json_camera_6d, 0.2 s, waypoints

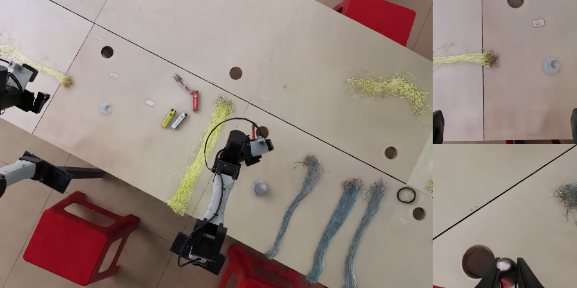R 172 2 1405, 74 -26 62, 38 92 -7, 13. L -584 -174 1224, 18 -33 92, 89 46 -1, 98. Camera 1523, 2 -8 -100
{"right": {"position": [0.172, 0.002, 1.405], "rotation": [0.554, -0.289, -0.781, 0.385, 0.921, -0.067], "gripper": 0.013}, "left": {"position": [-0.584, -0.174, 1.224], "rotation": [0.421, -0.823, -0.380, 0.888, 0.459, -0.010], "gripper": 0.098}}

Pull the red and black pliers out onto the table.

{"right": {"position": [0.153, 0.022, 1.397], "rotation": [0.660, -0.419, -0.623, 0.486, 0.871, -0.072], "gripper": 0.000}, "left": {"position": [-0.584, -0.174, 1.224], "rotation": [0.421, -0.823, -0.380, 0.888, 0.459, -0.010], "gripper": 0.098}}
